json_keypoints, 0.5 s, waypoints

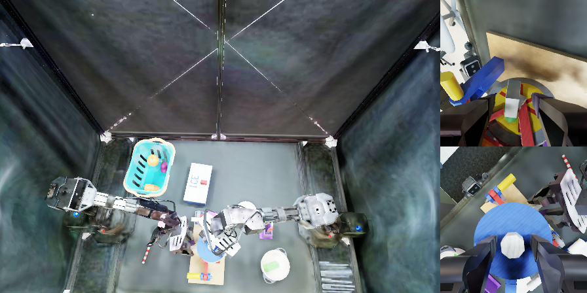R -128 16 295, -21 20 -96, 70 71 0, 41. L -122 96 117, -46 -41 -78, 87 -4 -49, 42. Camera -229 5 1247, 44 -1 -90, 2 -100 2
{"right": {"points": [-103.1, -8.0, 409.6, -149.8, -5.2, 295.0, -107.0, 38.1, 294.7]}, "left": {"points": [-66.8, 146.1, 210.8, -95.2, 95.4, 101.3, -149.1, 97.6, 131.9]}}

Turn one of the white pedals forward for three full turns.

{"right": {"points": [-98.4, -8.3, 398.2, -144.0, -7.4, 283.0, -100.7, 36.4, 282.7]}, "left": {"points": [-68.4, 145.6, 214.8, -115.5, 96.0, 115.7, -132.9, 96.8, 125.6]}}
